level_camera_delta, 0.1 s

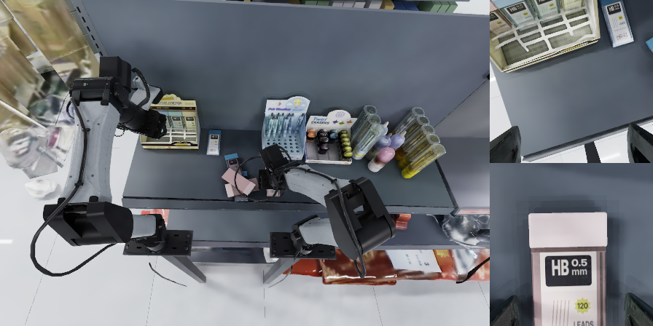R 126 830 403, 0 92 39, 100 0 -1, 71. L -250 583 446, 11 92 37, 96 0 -29, 73. Camera 844, 2 87 50, 100 -3 0

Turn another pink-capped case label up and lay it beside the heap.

R501480500510501506501 L570544486501558503499
